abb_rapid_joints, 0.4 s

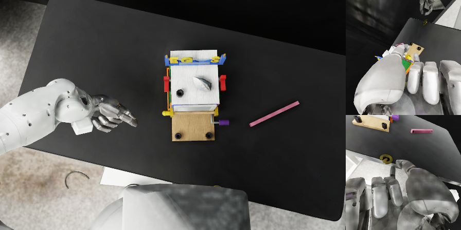R joints -29 -67 46 120 48 -9 24, 135 -171 32, 91 33 -25, 38 -46 80, 12, tips -41 -84 194, -40 -101 193, -24 -78 96, -5 -82 91, 16 -87 80. L joints 61 -64 1 91 -7 24 -30, 319 186 151, -33 -93 -18, 13 14 -98, 27, tips -45 77 196, -44 112 196, -25 77 99, -5 79 94, 14 83 85. Camera 245 48 1012, 15 4 -99, 24 -97 0
T_ROB_R: MoveAbsJ [-28.7,-66.7,45.6,119.5,48.0,-8.6,24.1], vmax, fine, tool0;
T_ROB_R: g_MoveTo 11.6;
T_ROB_R: Set_thumb [-41.3,-84.3,193.6];
T_ROB_R: Set_index [-39.7,-101.0,193.1];
T_ROB_R: Set_middle [-24.2,-77.7,96.4];
T_ROB_R: Set_ring [-4.6,-81.8,91.2];
T_ROB_R: Set_little [16.1,-87.3,80.4];
T_ROB_L: MoveAbsJ [60.6,-64.1,1.5,90.6,-7.1,23.8,-29.9], vmax, fine, tool0;
T_ROB_L: g_MoveTo 26.8;
T_ROB_L: Set_thumb [-44.7,76.9,196.3];
T_ROB_L: Set_index [-43.9,111.6,196.2];
T_ROB_L: Set_middle [-25.4,76.8,99.3];
T_ROB_L: Set_ring [-5.3,79.3,94.0];
T_ROB_L: Set_little [13.6,82.9,84.6];

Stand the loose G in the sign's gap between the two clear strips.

T_ROB_R: MoveAbsJ [-28.3,-65.9,45.4,116.7,33.0,-15.3,23.3], vmax, fine, tool0;
T_ROB_R: g_MoveTo 14.1;
T_ROB_R: Set_thumb [-41.3,-84.4,193.6];
T_ROB_R: Set_index [-39.7,-100.8,193.0];
T_ROB_R: Set_ring [-4.6,-81.7,91.3];
T_ROB_L: g_MoveTo 28.0;
T_ROB_L: Set_thumb [-44.7,77.2,196.2];
T_ROB_L: Set_index [-43.8,111.2,196.0];
